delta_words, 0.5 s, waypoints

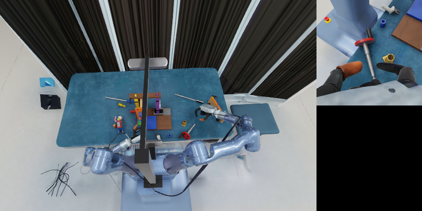R 279 1086 485, -53 74 -41, -59 3 81, 24, tips 3 102 109, -8 123 134, -13 79 74, -29 85 66, -47 88 59. L -148 1148 459, -6 1 100, 100 -1 6, 23, tips -2 102 111, 14 126 134, 23 76 91, 36 82 75, 55 87 71. Camera 1265, -1 88 48, 100 1 0

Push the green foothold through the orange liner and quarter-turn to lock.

R right 0 tipaway 0 open 7t500500499r500500500l500500500 L right 1 down 2 away 11 tipaway 1 ccw 1 tipleft 1 close 23t500500500i500500500
